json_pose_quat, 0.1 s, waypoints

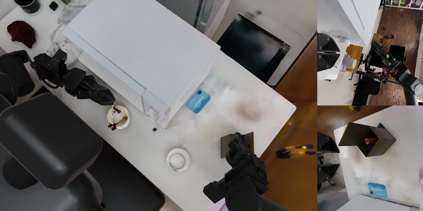R 438 -260 229, 53 23 -82, -6 97 23, 23. L 231 110 233, 34 -93 -10, -91 -36 21, 5. Camera 165 -182 1124, 18 19 -97, 72 -69 0
{"right": {"position": [0.438, -0.260, 0.229], "rotation": [0.275, 0.001, 0.954, 0.120], "gripper": 0.023}, "left": {"position": [0.231, 0.110, 0.233], "rotation": [0.440, 0.649, -0.360, 0.506], "gripper": 0.005}}

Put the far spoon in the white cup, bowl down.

{"right": {"rotation": [0.274, 0.001, 0.955, 0.117]}, "left": {"position": [0.229, 0.095, 0.246], "rotation": [0.483, 0.633, -0.327, 0.510], "gripper": 0.000}}
